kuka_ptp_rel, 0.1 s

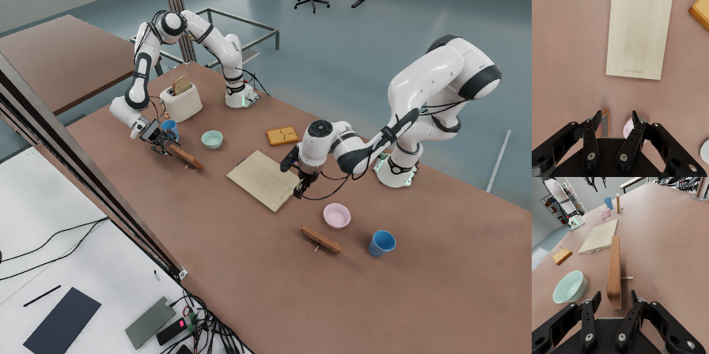R joints -52 53 49 -102 6 117 -94, 573 -449 77, -23 71 -66, 95 2 -31, 65. L joints 34 9 -65 -126 7 129 55, 473 262 204, -2 -6 -100, -100 -2 2, 66. Camera 1017 493 1056, -48 -37 -80, -60 80 -1

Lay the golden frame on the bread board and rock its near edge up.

R: PTP_REL {A1 -0.67, A2 -0.48, A3 0.38, A4 1.28, A5 -0.02, A6 -1.97, A7 0.21}
R: GRIP(64.3)
L: GRIP(65.8)
